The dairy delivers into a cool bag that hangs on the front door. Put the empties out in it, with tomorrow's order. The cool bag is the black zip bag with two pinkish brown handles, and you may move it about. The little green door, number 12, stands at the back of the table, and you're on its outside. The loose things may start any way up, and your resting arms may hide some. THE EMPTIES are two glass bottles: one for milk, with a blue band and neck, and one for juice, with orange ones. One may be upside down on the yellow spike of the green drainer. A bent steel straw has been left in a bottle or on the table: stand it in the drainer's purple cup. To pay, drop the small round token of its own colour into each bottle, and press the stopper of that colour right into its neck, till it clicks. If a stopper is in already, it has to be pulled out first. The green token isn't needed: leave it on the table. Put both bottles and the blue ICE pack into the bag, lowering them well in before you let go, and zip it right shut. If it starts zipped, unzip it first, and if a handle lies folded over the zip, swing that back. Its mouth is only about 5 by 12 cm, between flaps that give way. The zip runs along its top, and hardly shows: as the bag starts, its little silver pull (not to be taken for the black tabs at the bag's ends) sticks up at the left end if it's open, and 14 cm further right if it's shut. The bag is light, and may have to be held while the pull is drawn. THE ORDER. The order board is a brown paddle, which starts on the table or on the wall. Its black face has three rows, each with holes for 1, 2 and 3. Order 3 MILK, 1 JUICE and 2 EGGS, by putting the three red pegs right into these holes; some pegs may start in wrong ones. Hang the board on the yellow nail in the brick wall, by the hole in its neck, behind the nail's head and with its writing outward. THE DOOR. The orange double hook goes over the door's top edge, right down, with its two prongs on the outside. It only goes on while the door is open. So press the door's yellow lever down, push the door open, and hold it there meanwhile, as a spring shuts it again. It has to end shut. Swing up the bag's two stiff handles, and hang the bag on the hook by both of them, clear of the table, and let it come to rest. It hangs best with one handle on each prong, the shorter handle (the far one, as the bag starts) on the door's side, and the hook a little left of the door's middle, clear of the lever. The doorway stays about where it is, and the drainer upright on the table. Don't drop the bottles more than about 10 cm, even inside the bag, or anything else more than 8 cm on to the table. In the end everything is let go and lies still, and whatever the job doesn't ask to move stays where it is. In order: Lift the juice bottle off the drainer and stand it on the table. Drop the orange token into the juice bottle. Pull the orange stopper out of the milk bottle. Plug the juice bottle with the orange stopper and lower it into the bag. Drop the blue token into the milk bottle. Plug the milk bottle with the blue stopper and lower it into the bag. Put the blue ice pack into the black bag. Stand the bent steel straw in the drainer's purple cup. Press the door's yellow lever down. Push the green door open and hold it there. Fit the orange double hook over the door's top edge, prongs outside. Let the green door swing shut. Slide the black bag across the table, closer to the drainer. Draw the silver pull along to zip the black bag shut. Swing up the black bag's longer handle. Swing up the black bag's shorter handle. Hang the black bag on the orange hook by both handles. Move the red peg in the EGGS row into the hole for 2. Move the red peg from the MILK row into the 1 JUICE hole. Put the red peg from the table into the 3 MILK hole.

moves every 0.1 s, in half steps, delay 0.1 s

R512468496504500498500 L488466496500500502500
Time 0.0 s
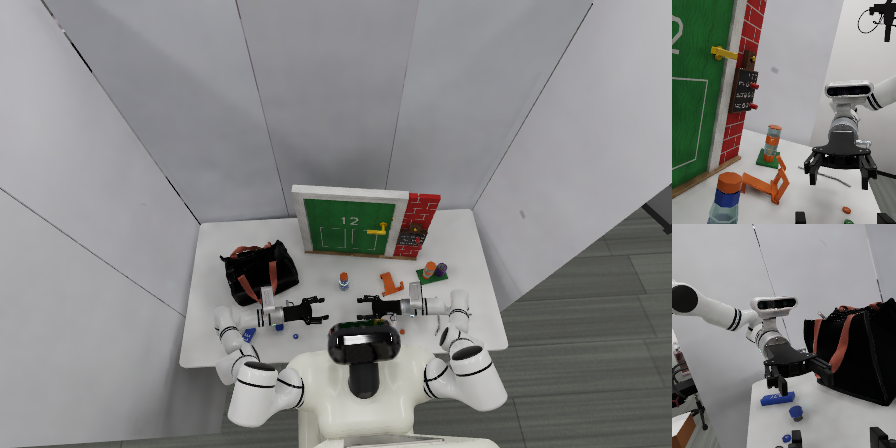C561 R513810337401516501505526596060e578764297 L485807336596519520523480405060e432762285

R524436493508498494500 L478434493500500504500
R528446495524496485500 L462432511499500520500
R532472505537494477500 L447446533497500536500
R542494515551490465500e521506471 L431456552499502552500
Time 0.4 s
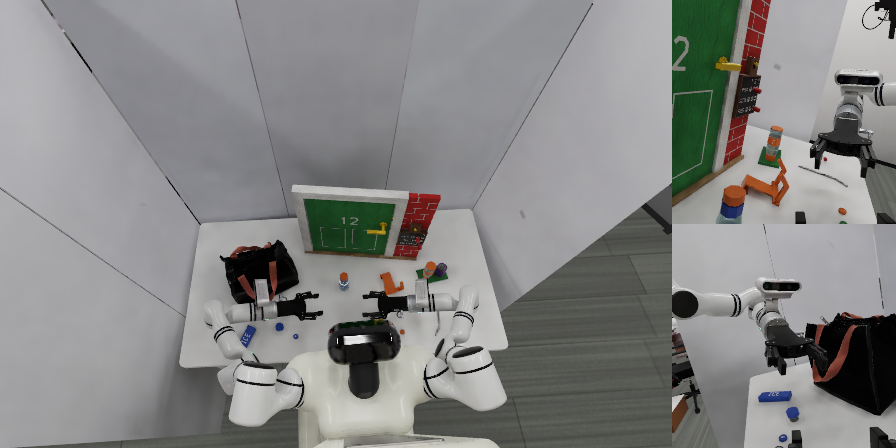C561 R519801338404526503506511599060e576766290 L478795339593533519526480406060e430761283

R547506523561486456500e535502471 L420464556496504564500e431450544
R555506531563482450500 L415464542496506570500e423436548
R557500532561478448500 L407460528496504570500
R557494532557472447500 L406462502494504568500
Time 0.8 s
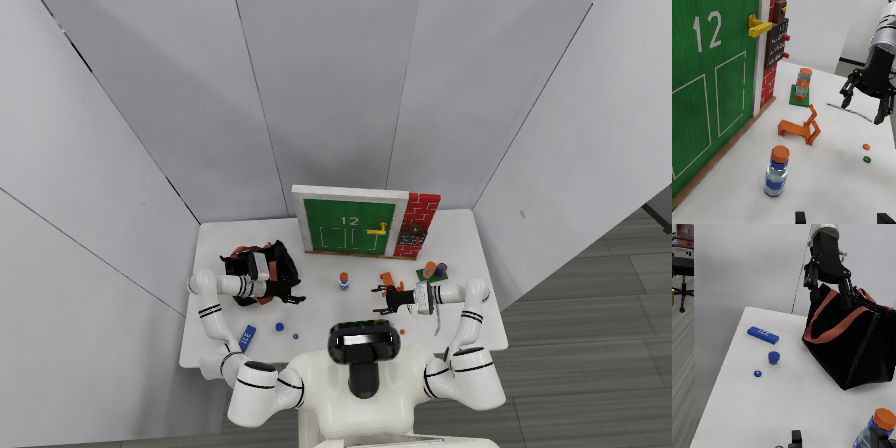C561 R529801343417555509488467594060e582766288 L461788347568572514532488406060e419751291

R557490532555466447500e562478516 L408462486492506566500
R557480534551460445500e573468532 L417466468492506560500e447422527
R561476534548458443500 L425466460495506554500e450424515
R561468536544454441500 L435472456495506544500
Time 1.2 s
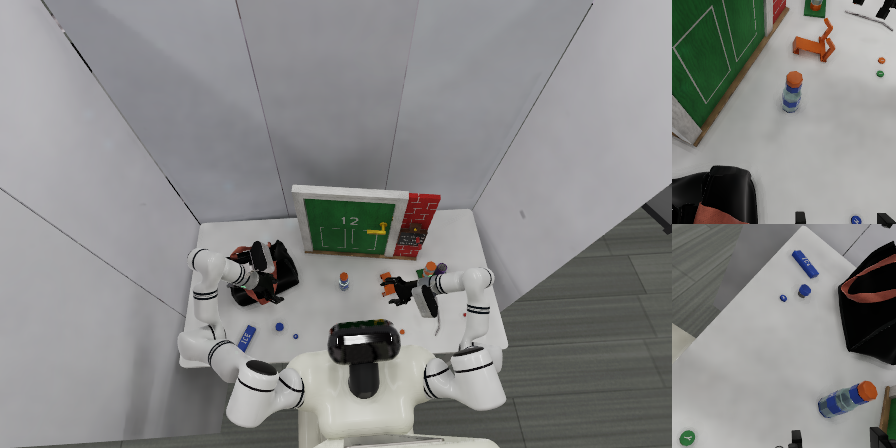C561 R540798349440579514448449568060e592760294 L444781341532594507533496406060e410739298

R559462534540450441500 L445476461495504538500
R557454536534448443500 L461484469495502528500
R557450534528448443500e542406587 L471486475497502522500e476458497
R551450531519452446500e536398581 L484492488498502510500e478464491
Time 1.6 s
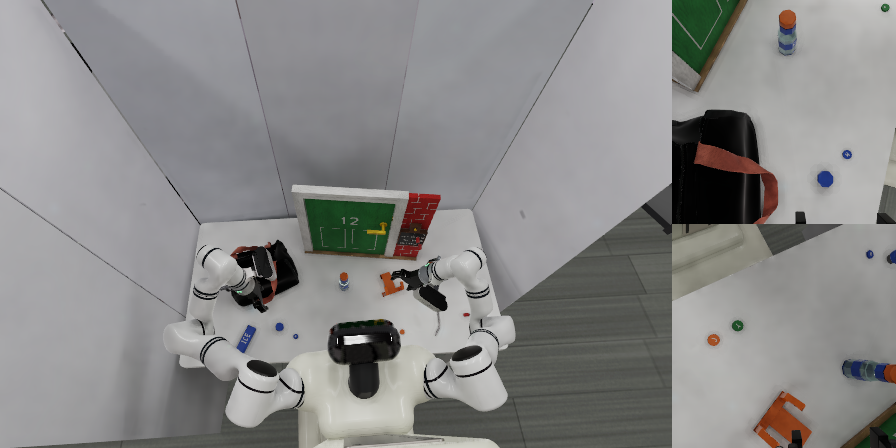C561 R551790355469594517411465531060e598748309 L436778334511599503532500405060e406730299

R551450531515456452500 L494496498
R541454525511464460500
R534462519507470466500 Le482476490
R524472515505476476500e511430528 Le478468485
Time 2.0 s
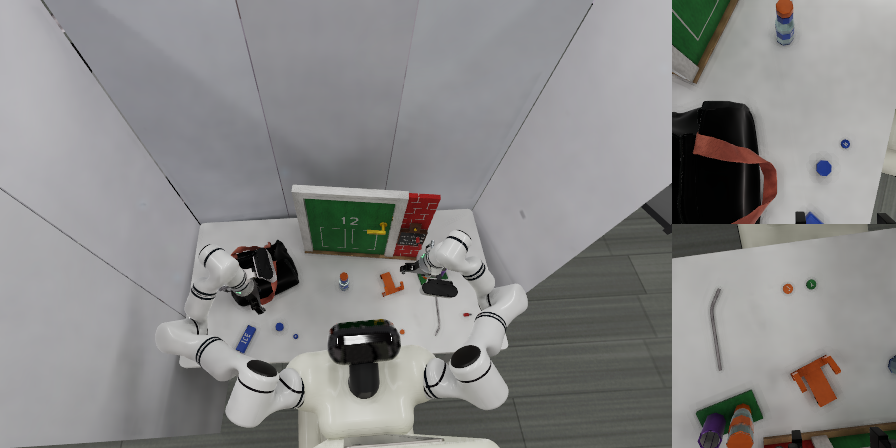C561 R559781360493598520400492502060e601732321 L436777334511599503531499405060e403726298

R518478512504484482500e520434519 L494498500
R514484510502494490500
R504492504
hold
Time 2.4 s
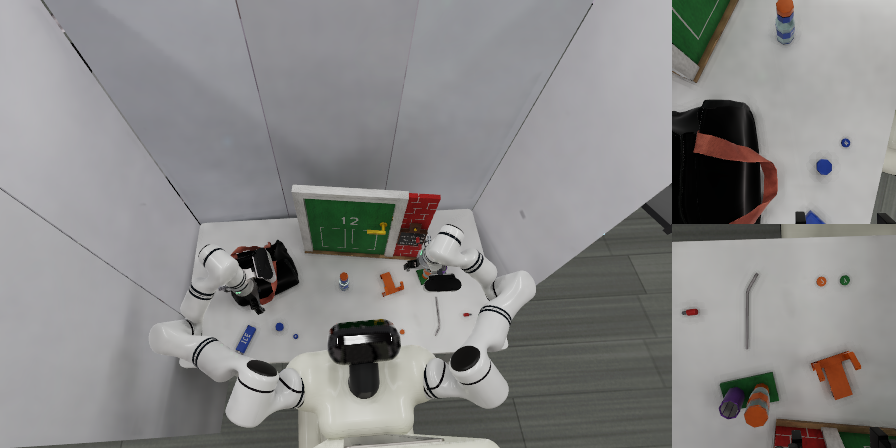C561 R561778361499598520400500495060e602724324 L435777334510599503531500405060e401724297

hold
hold
hold
hold
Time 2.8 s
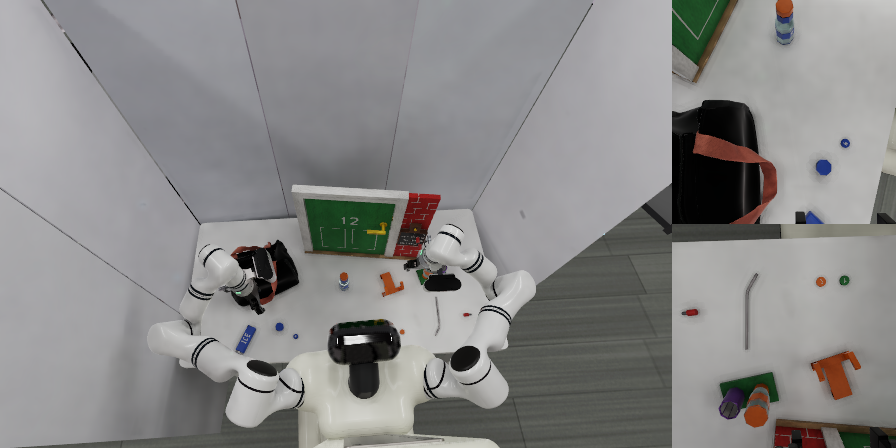C561 R561778361499598520400500495060e604725322 L435777334510599503531500405060e401723296

hold
R522528515512494500500
R543556531524490503500
R569586540530490505500
R579598546536486507500
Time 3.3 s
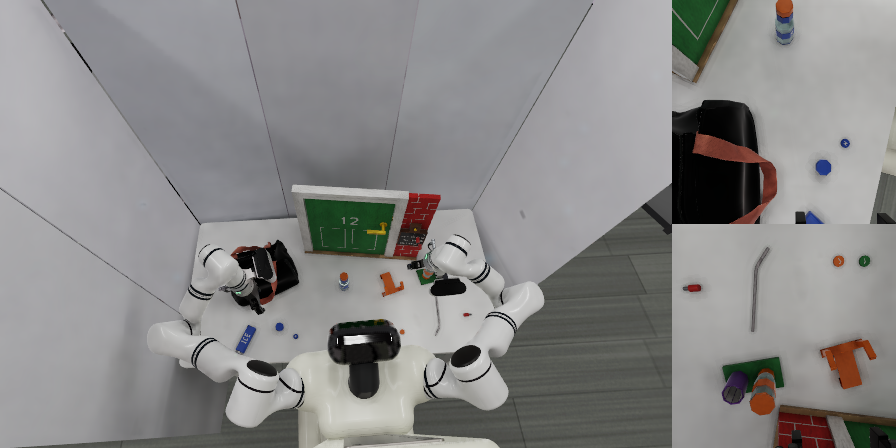C561 R568787368495594535401500486060e610731311 L435777334510599503531500405060e401723296

R575594538532490507500
R563582530528492507500
R545562523522494505500
R538550515516498504500
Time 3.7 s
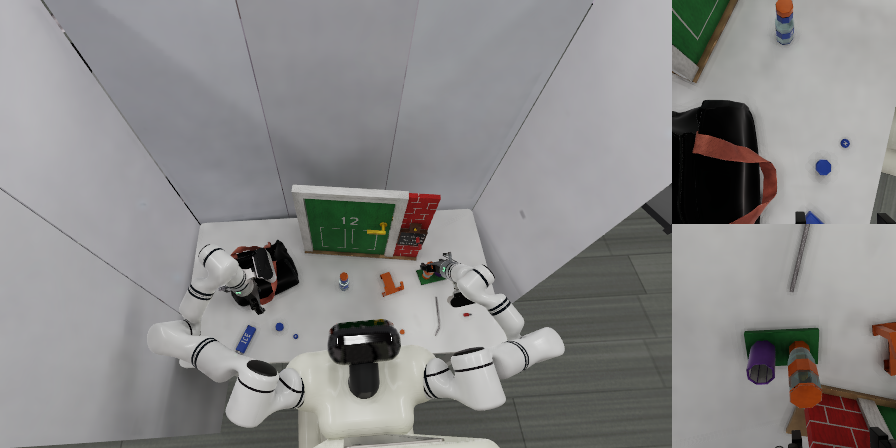C561 R581803375489584553403501478060e619741289 L435777334510599503531500405060e401723296

R514524508508498504500
R506510500
hold
hold
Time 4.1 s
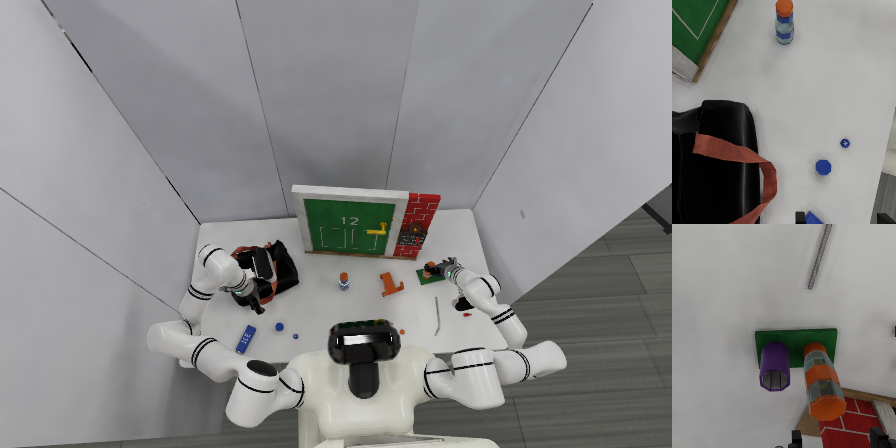C561 R583806376487582556403500477060e618744283 L435777334510599503531500405060e401723296

hold
R498526502
R496544504
R496540500
R496530504
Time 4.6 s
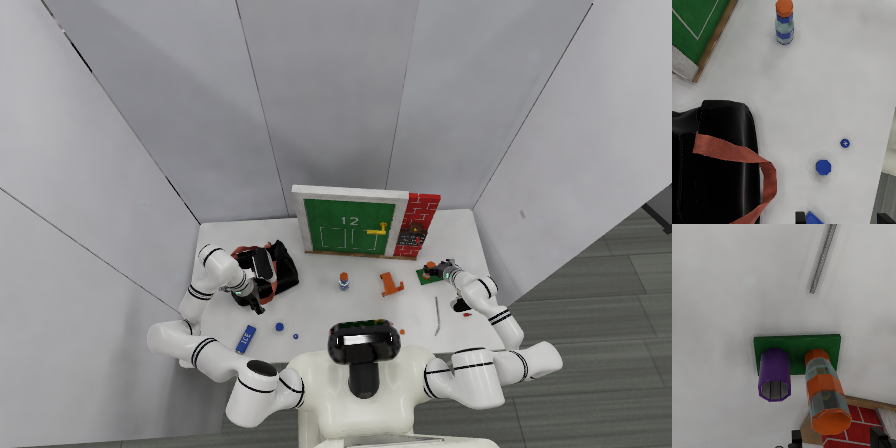C561 R582812377487582556403500477060e617746283 L435777334510599503531500405060e401723296

R496528506
R496528506
R496520508
R496512504
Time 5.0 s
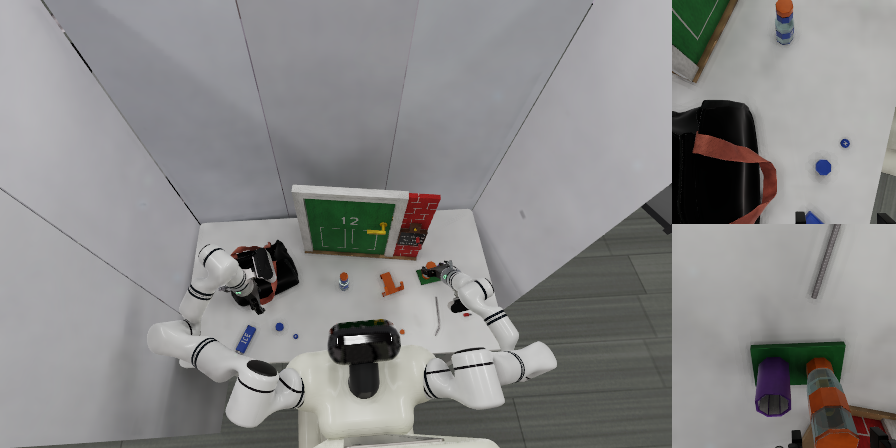C561 R582817378487582556403500477060e615748283 L435777334510599503531500405060e401723296

R496510506
R496510508
R496510508
R496510508
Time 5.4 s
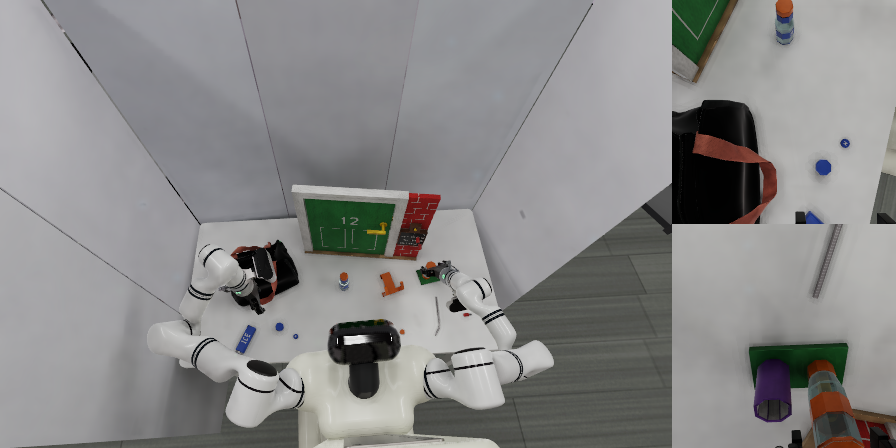C561 R582819379487582556403500477060e614749284 L435777334510599503531500405060e401723296

R498512508
R498508506
R496504502502500500460
R496500500502500500460
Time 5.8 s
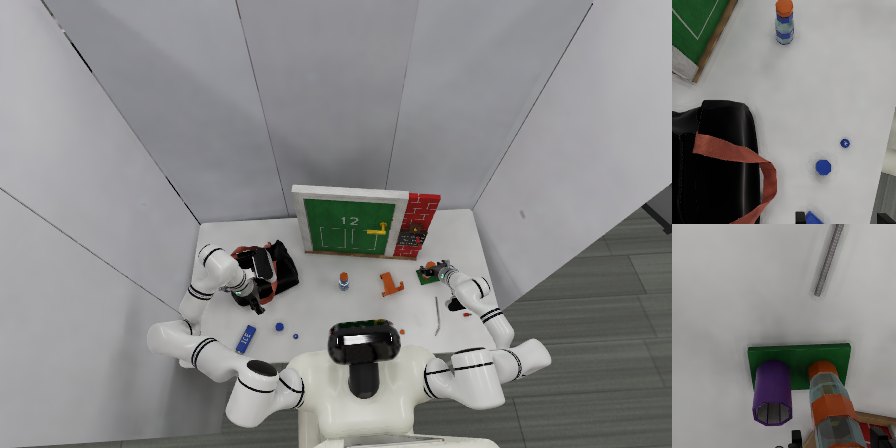C561 R582821380487582556403500477048e613750285 L435777334510599503531500405060e401723296

R498502498500500500460
R500502500500500500464
R500502500500500500464
R500502498500500500464
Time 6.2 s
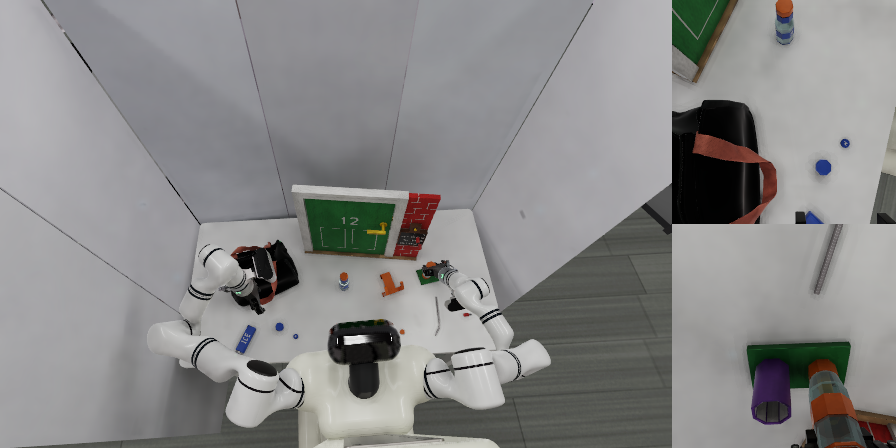C561 R582821380487581557403500477036e613749284 L435777334510599503531500405060e401723296

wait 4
R500466498
R500432498
R504402508
R506398508 Le484466488
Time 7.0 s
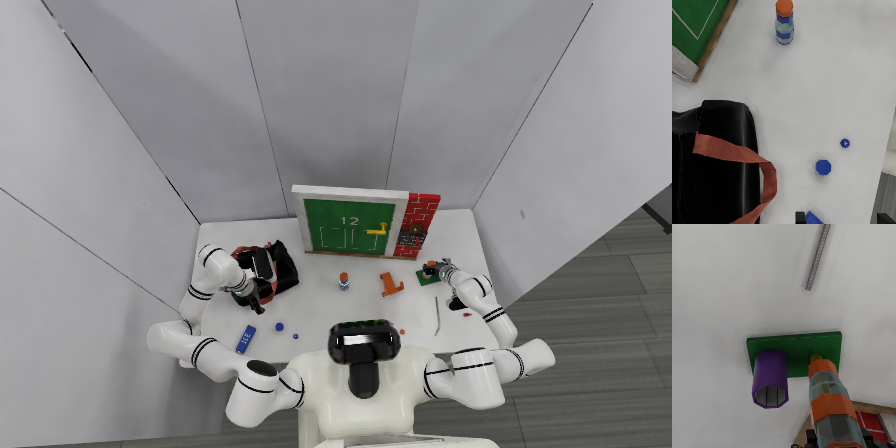C561 R581811379486582556403499477036e616746285 L435777334510599503531500405060e400722296

R490428496506472486490 Le480456485
R474458485511446476490 L496496502
R459480471513428470490
R453486467515416466490
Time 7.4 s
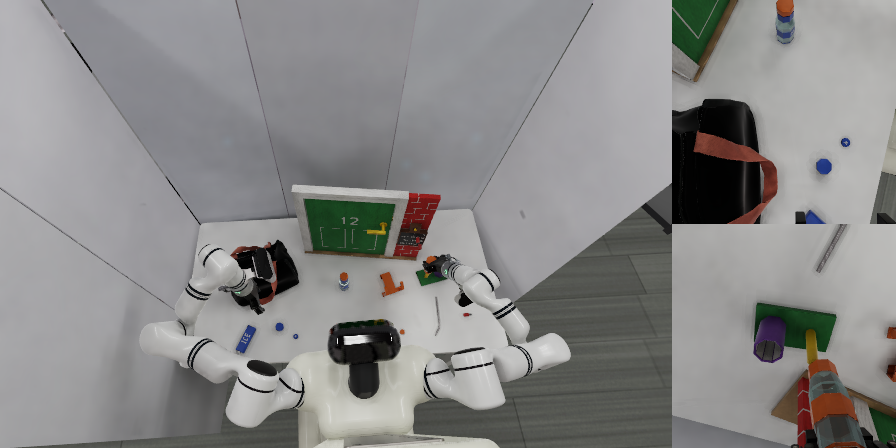C561 R575801376479581555418515445036e622738287 L435777334510599503531500405060e398718294

R449492465519412464490 Le488466490
R451490469523412467490 Le486462488
R447494467525412469490 L496498502
R449496469529412471490e508478502
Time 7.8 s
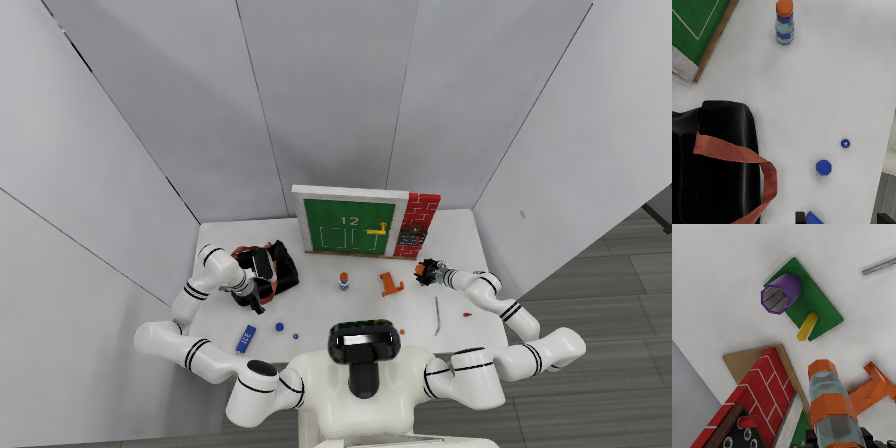C561 R564801367465581548476541412036e626730287 L435777334510599503531500405060e397715294

R445500469533412475490e506488498
R445504467535416477490
R449510465537416477490
R447508467541416479490 Le496482496
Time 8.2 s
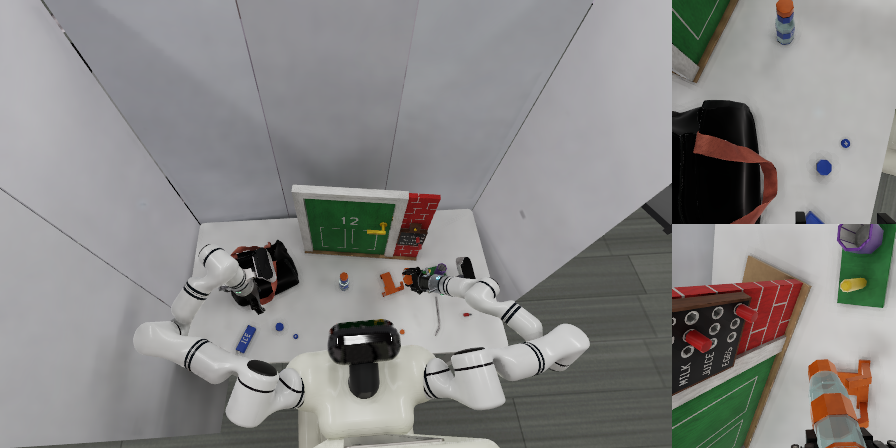C561 R552803359451578539542561433036e627727287 L435777334510599503531500405060e397714293

R447512469545420481490 Le496482496
R447516469546420483490
R443522468548420487490 L532524503500508488493
R441522468550422489490 L562548504499516476493
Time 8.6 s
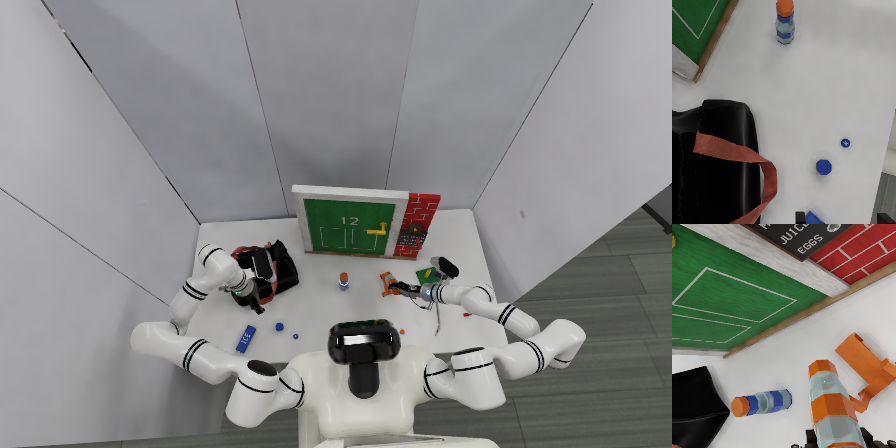C561 R542807351439573531576565496036e626729288 L437778335513599503528500404058e397716293

R441526466552424491490e478556487 L590574502497520464495
R441528466556424493490e470566481 L604586505497522458500
R441534462556430497490 L612590505499522454500
R441536464556432499490 L612588505501520452500
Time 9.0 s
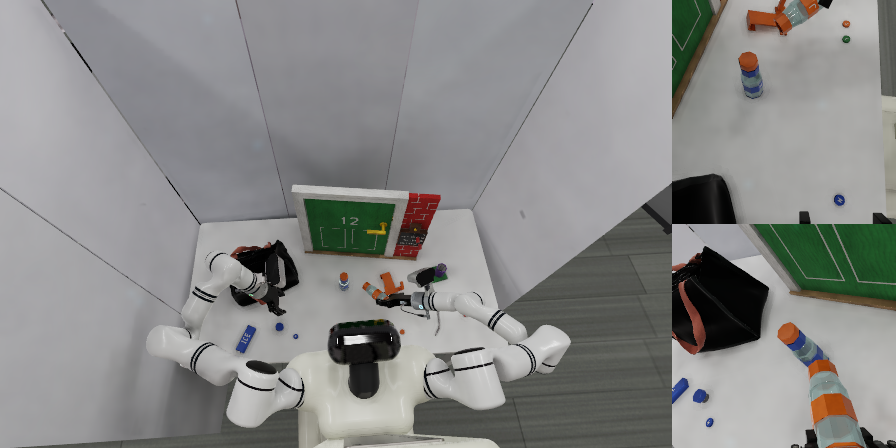C561 R530814343429566522562545565036e620739286 L457794336540592498510494401053e402730292

R445536469552440501490 L610588503501520452500
R449532473550446503490 L610586505503518454500
R459526477542456503490 L600574505503514460500
R464522481534464503490 L588562504503512464500
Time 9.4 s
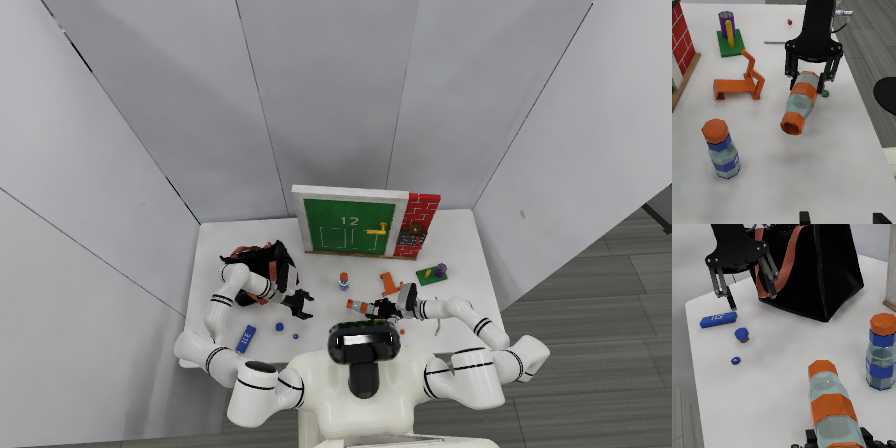C561 R521822337421560514527513596036e613750284 L477812337566575493493496400053e412745292

R474514489524474503490 L568544506503508472500
R480510491518482502490 L552532505503506480500
R488502502510490502490e484514498 L526516507502502490500
R496498504 L508504508
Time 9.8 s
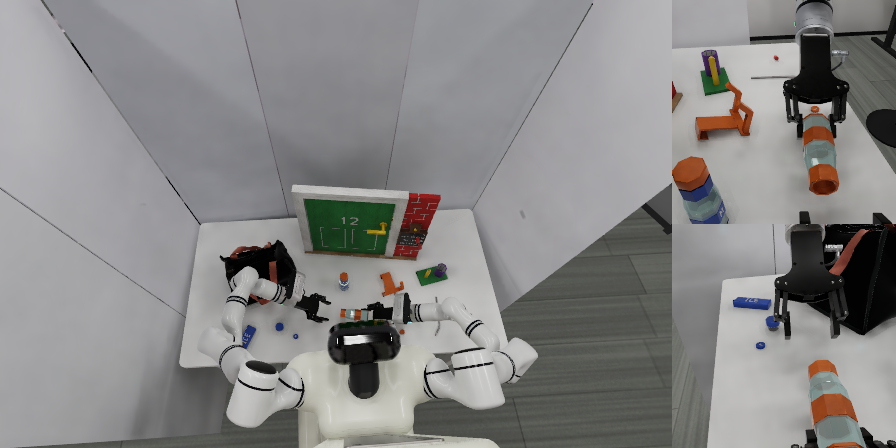C561 R517825334419557509511500599036e608754284 L488819337576564489487499401053e421751295

R500496506 L498500510
R500498504 L496502508
R500498504 L498502506
R502498504 L496502506
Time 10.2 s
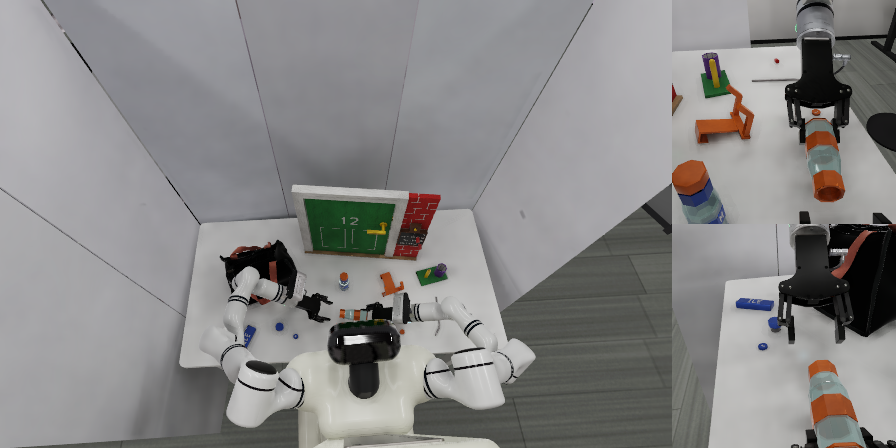C561 R517825334418557509511500599036e607755283 L488819338577564490488499401053e421751296

R502498504 L496502502
L496502502
hold
hold
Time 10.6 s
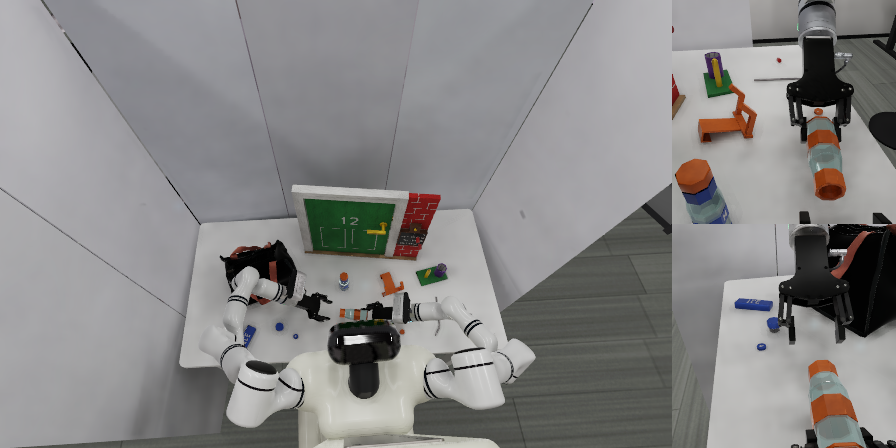C561 R517824335418557510512500599036e607755283 L488819338576564490488500401053e422752295

L524504497502500502500
L544508495
L540506493
L530508495500500502500
L528510495
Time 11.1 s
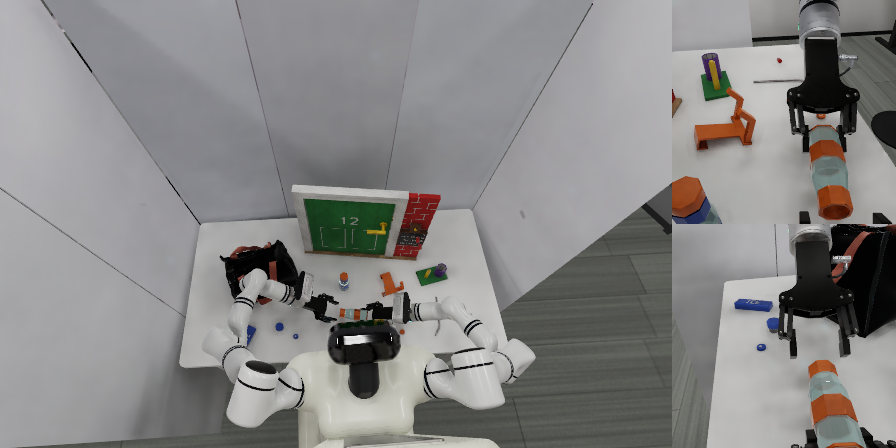C561 R517824335418557510512500599036e607755283 L494820337575565491488500401053e423753295

L528508495
L522508497
L516504498
L512506498
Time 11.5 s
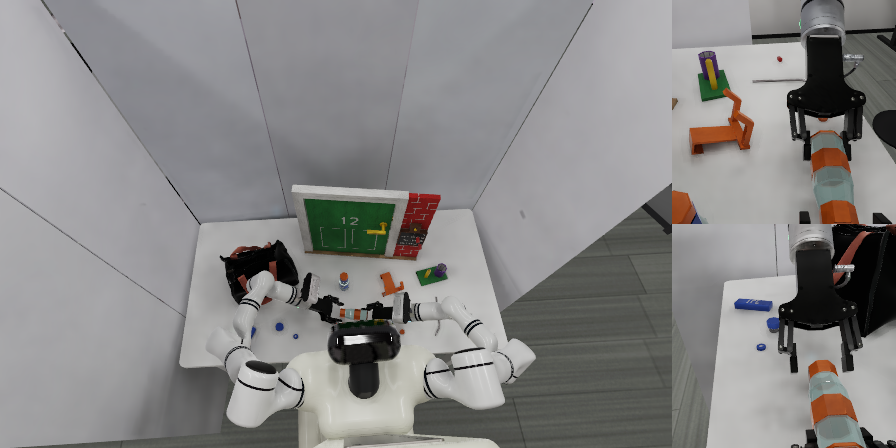C561 R517824335418557510512500599036e607755283 L499822336575565491488500401053e425754294

L512506498
L512508498
L512508498
L512508498
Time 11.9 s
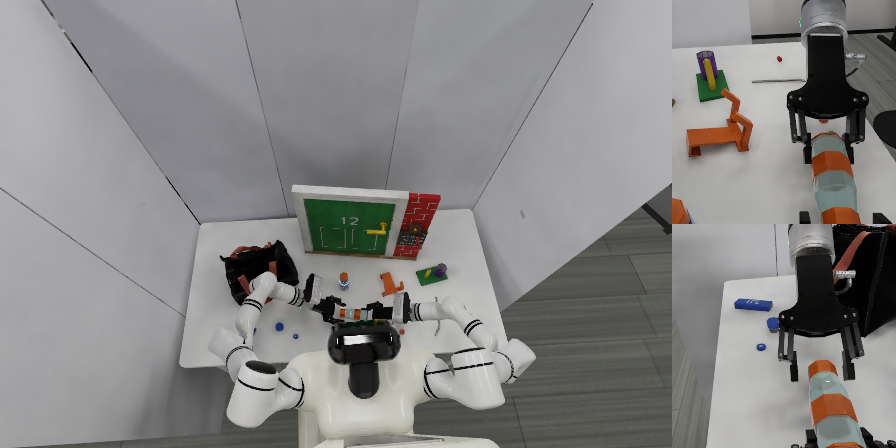C561 R517824335418557510512500599036e607755283 L500823336575565491488500401053e426755294

L510506498
L506504500500502502460
L502502500500502502460
L502498500502500500460
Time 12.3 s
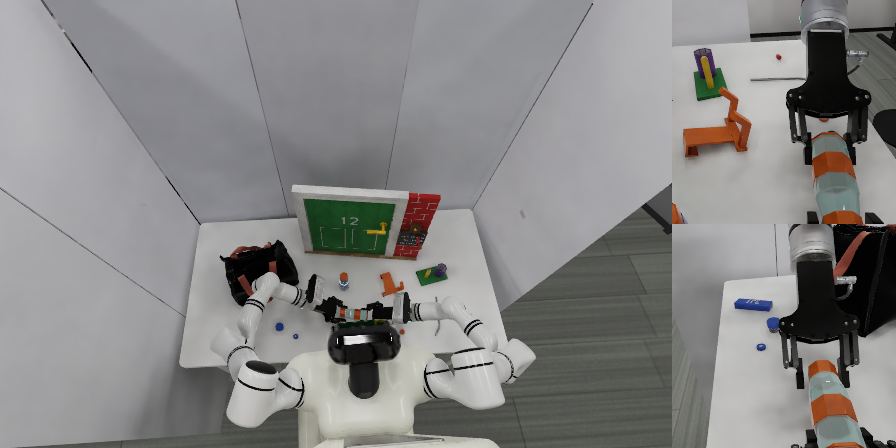C561 R517824335418557510512500599036e607755283 L501824336575566491488500401031e427755295

L502500498500500500470
L502500498500500500470
L502500500500500500470
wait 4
R500500500500502500514
R500500500500502500514
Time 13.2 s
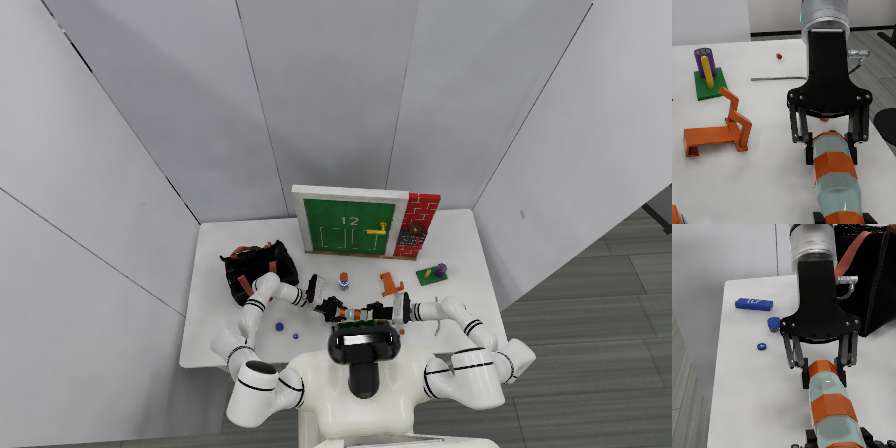C561 R517824335419557510512500599037e607755283 L502824336574566491488500401031e427755295

R500500500500500500513
hold
hold
hold
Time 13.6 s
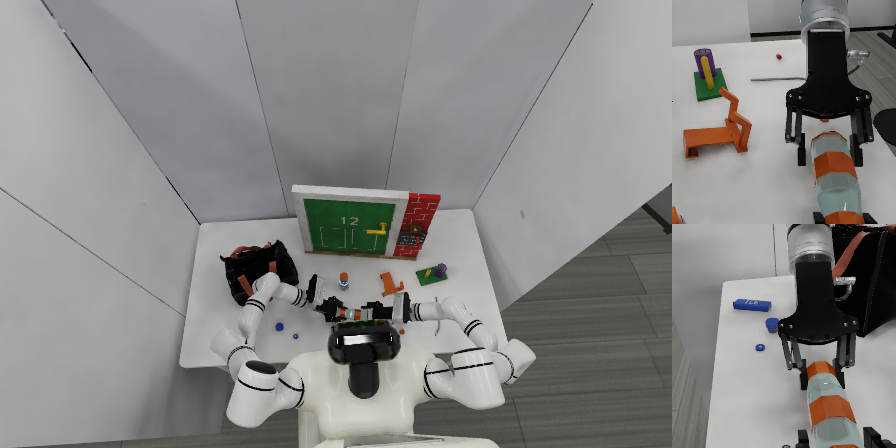C561 R517824335418557510512500599049e608754283 L502824336575566491488500401031e427756295

hold
R526480499500500498500
R552458497498502496500
R556444519487510478484 L486484500512508500490
R543440535477516461484 L472470499522516501490
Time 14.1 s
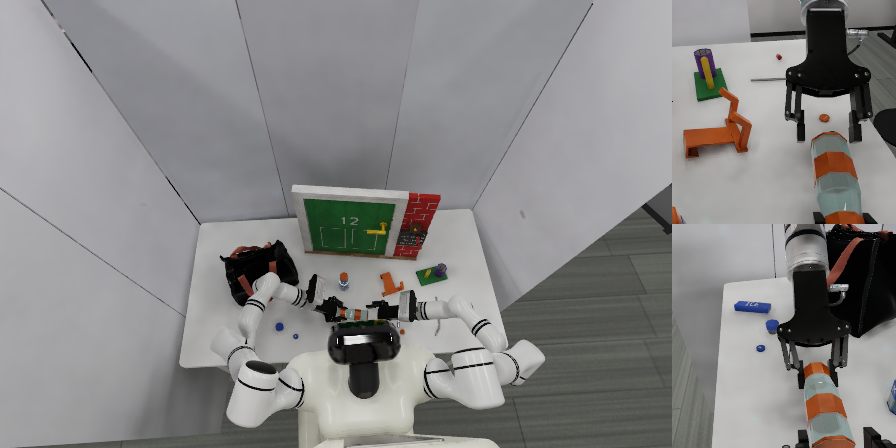C561 R524818335423563509517508598044e613748286 L501823336575566492485504401031e426755294

R539446539483516454489 L474466501544530501490
R533472523493510466500 L486480504534522501490
R540478515487512460500e490452572 L492480504540526503490
R560500490475526447500e478458575 L490474506564542506490
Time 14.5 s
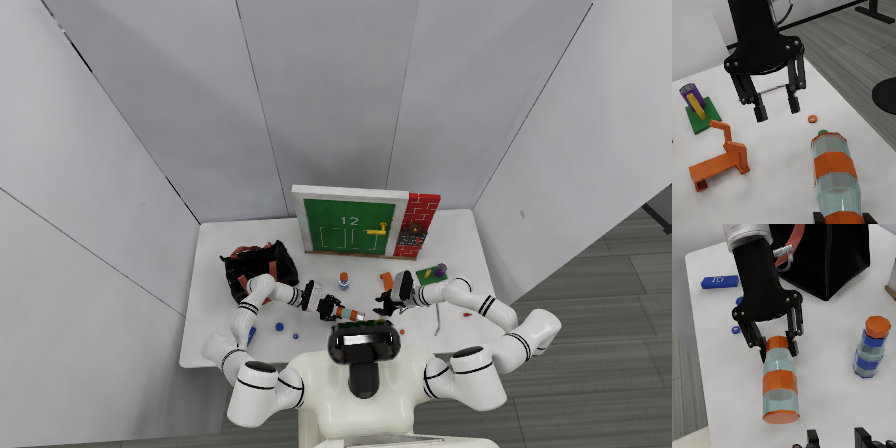C561 R532811339445583506535516592034e618734301 L498817336573568496466531411031e421754290

R573512480484526442500 L490468506574552506490
R581544450485524446500 L484478504574552510490
R578556442489522452500 L486482506574552512490
R564560434489518462500 L488490506572554516490
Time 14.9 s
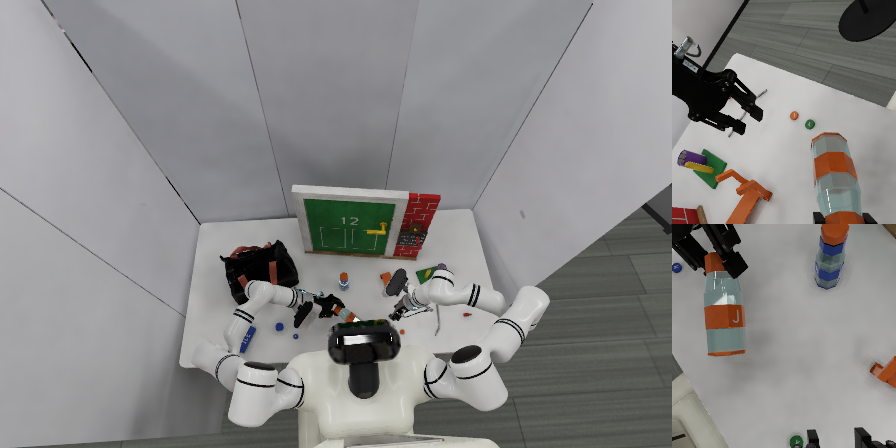C561 R548818331482598503559508581034e613731311 L497811337569572506436566460031e416753285

R552554441493514472500 L488494508572556518490
R535542455497512480500 L488498506572556518490e493502474
R527532463496510484500 L488504506570556520490e493504470
R511516480498504494500 L490512506565556522490
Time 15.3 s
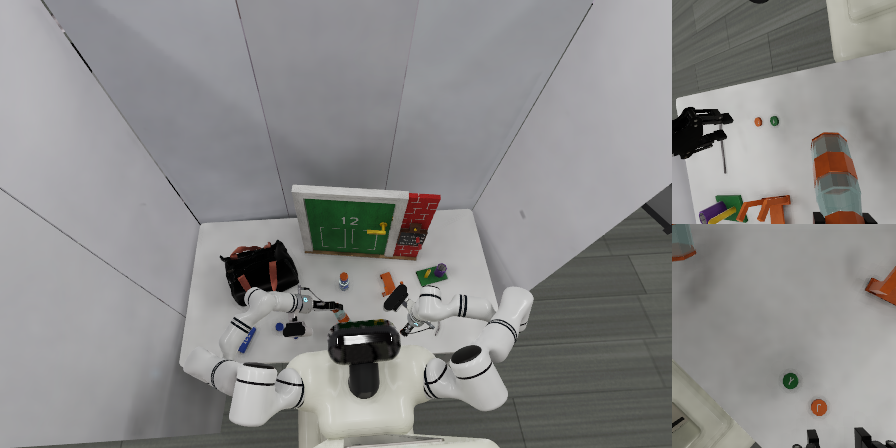C561 R557827322499600501567500574034e609736311 L495810338564575516424559527031e413752280

R502506492 L492516508565556524490
L490522508559550526490
L490522506551544523490
L492520506543538521490
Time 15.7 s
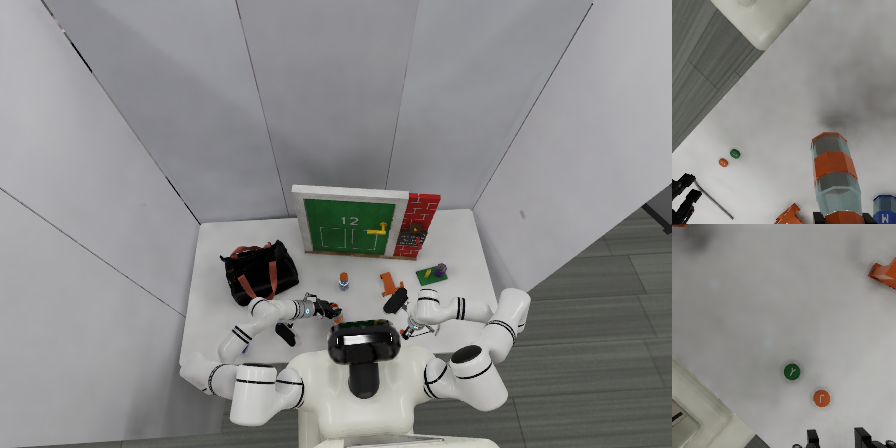C561 R558828321500600500567500574034e609737311 L494814338559576525437524574031e412752276

L492518506538532519490
L496520504528524513490
L494526504520518509490
L496530504510508504490
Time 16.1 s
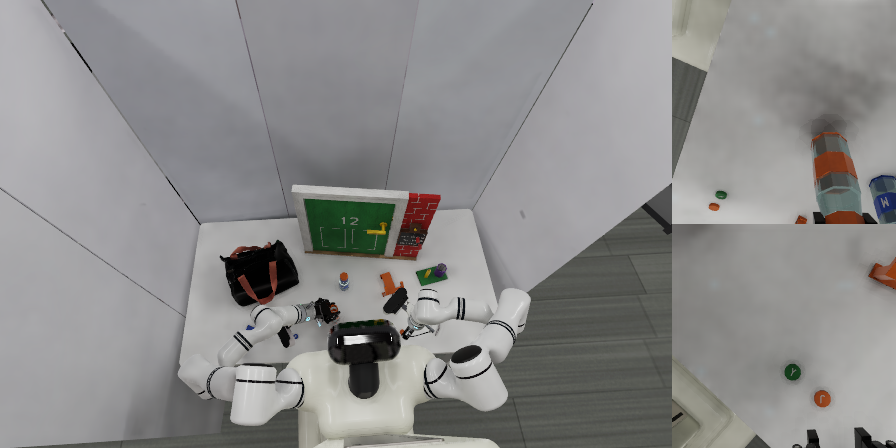C561 R558828321500600500567500574034e609737311 L493819339557576530453501588031e411752274

L496530504
L500518502
L502506502
hold
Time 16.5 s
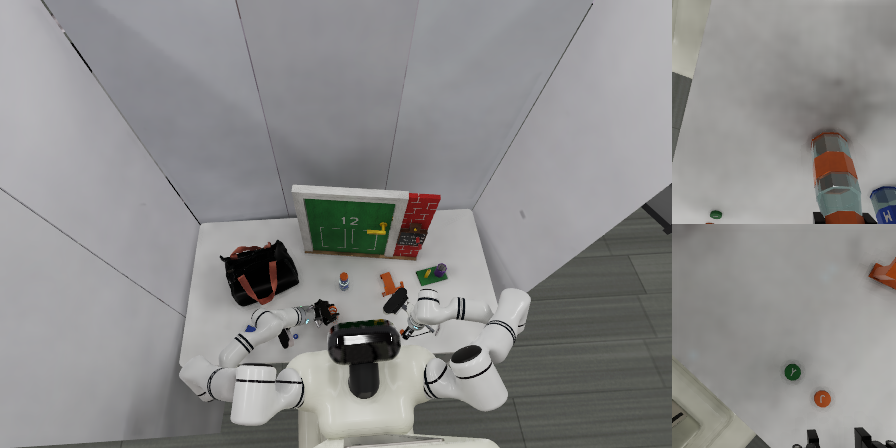C561 R558828321500600500567500574034e609737311 L493823339557576531453500588031e411752273

hold
L500500502500500502520
L500500502500500502520
L500500500500502500517
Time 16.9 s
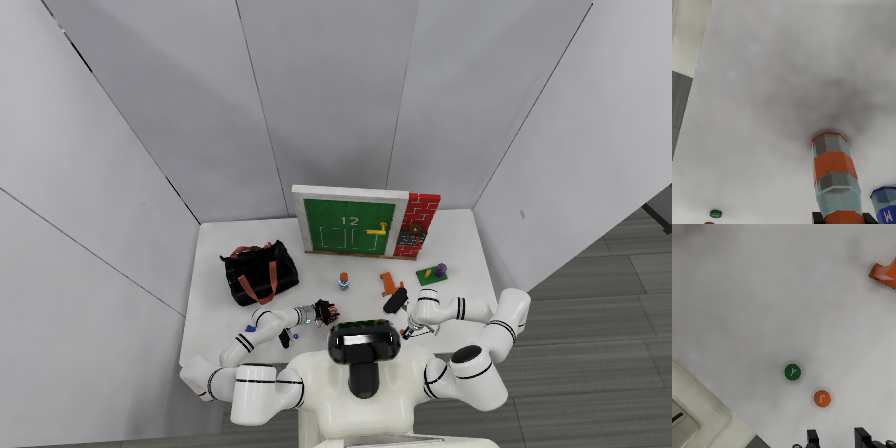C561 R558828321500600500567500574034e609737311 L493823339556577531453500588046e412753273

hold
hold
hold
hold
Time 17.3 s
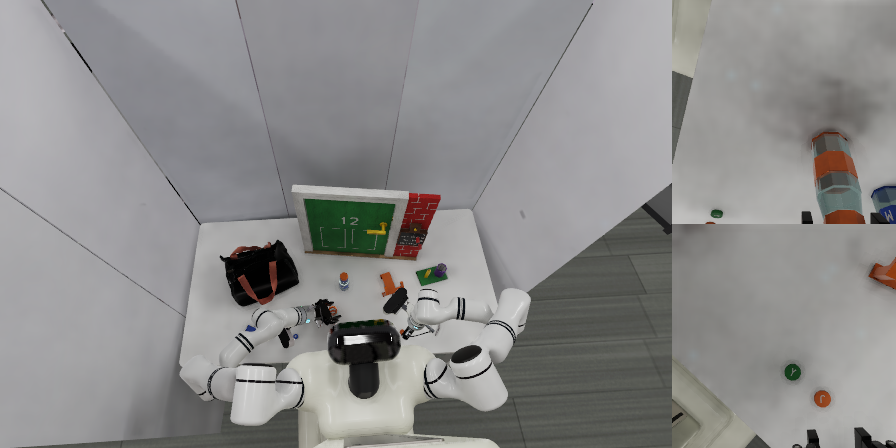C561 R558828321500600500567500574034e608738311 L493823339557576530453500588050e411752273

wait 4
R490524508 L482472494
R482548518 L466442485500500502500
R478556513 L455430521494498516495
R480552509 L453430555485498530495
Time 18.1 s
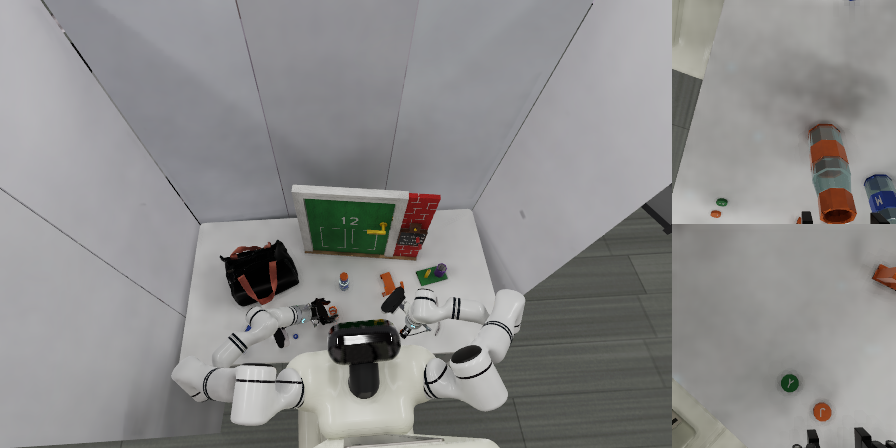C561 R556835324500600501567500574034e606741311 L487814338553580528451502587048e409746280

R486544504 L466424591485502538500
R492538498 L473434599483504542500
R496522496 L484440594485504536500
R496508496 L490444580487502530500
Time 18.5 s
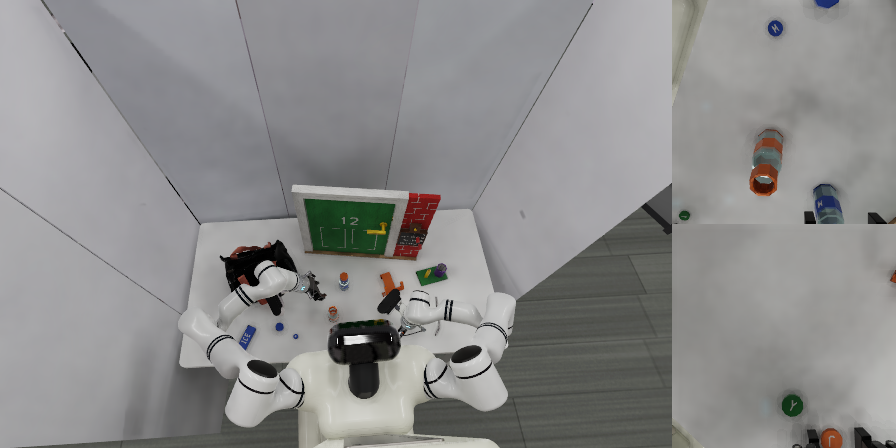C561 R555842325500600501567500574034e603744310 L479802357530594517451500587045e415732306

R496502498500500500466 L492458558489502522500
R496502498500500500466 L499468544492502516500
R498502496498500500479 L502486518496500508500
R498500496498500500484 L506494504
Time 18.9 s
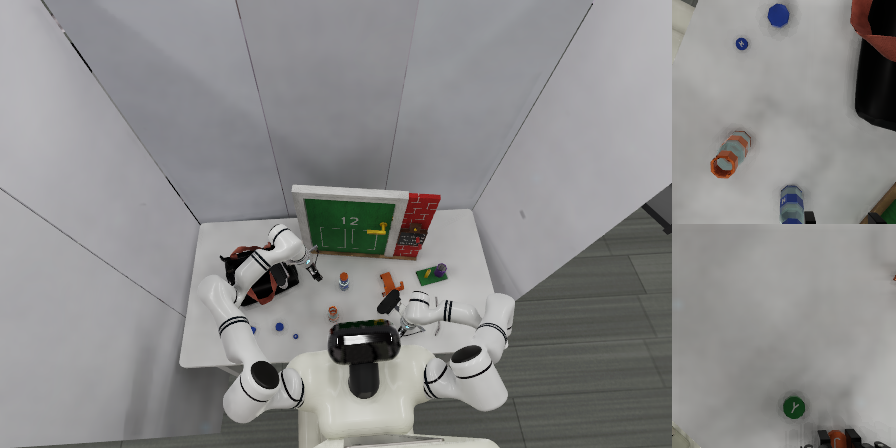C561 R554842325500600501567500574017e603745310 L478795366518598511451499587045e425723320

R500500496500500500484
R500500496500500500484
hold
hold
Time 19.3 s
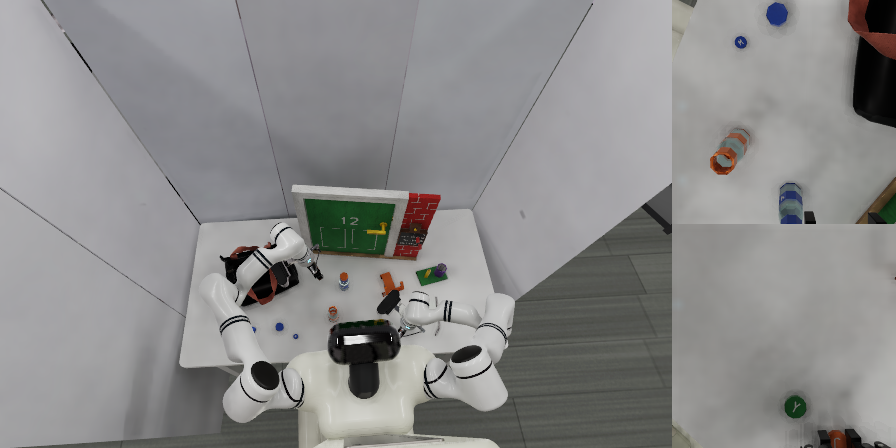C561 R554842325500600501567500574017e602744310 L478795366518598511451499587045e426722320

hold
R490464504500504500490
R480428509500510500490
R441412536504524504490
R417414548506538504490
R391414549506544508490
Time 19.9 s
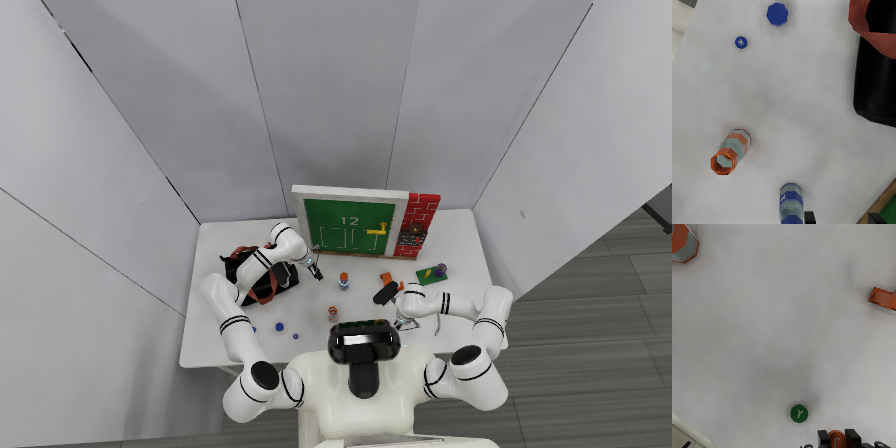C561 R544827329499600501581500559017e596742317 L478795366518598511451499587045e426722320

R389416545504546508490
R385420543504552508490
R379424537504558510490
R373432525502566512490
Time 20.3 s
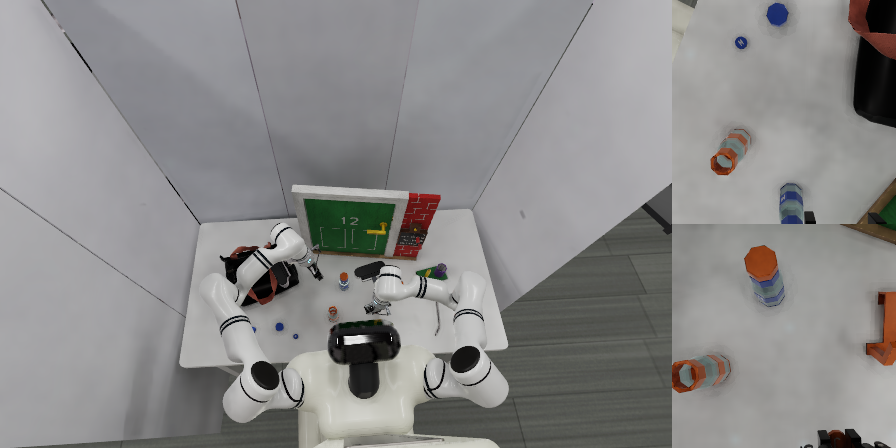C561 R522811338494600505598505521017e577740325 L478795366518598511451499587045e426722320

R370440515502576514490
R384462497502576516490
R398482481500572516490
R427502472498560514490e452498491
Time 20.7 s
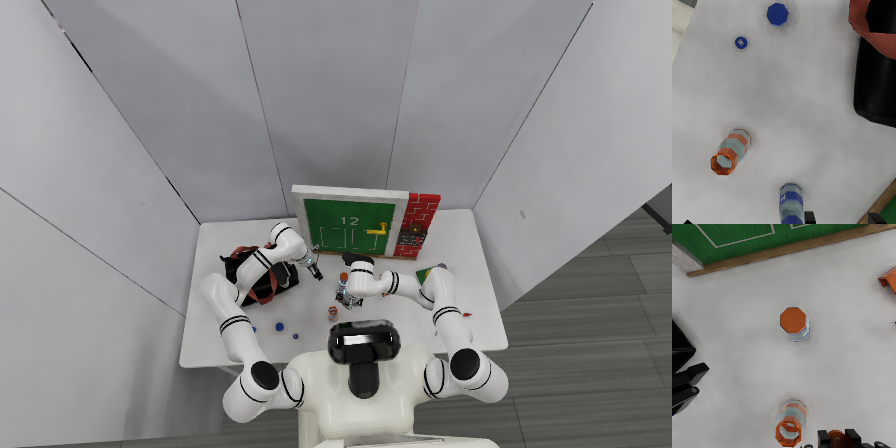C561 R499803338488599510592515464017e559739326 L478795366518598511451499587045e426722320

R441510468498550514490e472498495
R461510479500536510490
R468508483502526508490
R482504492502514504490
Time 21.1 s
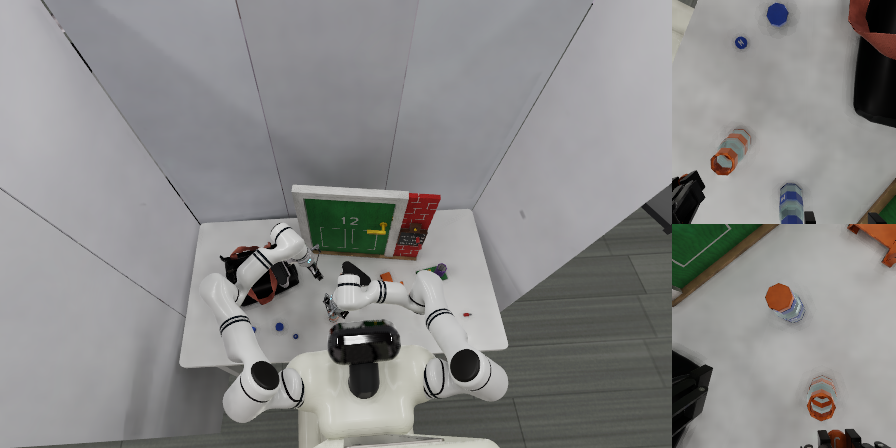C561 R490805333485598513575520438017e553739325 L478795366518598511451499587045e426722320

R492500496e500488508
R498498504e504484512
R500496508
R500496508
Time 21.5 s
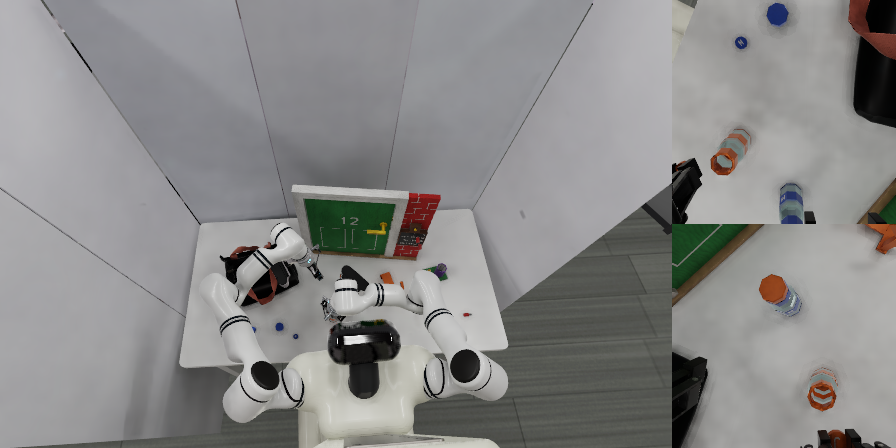C561 R490805332484598513575520437017e552739325 L478795366518598511451499587045e426722320

R498498506
R498498504
hold
hold
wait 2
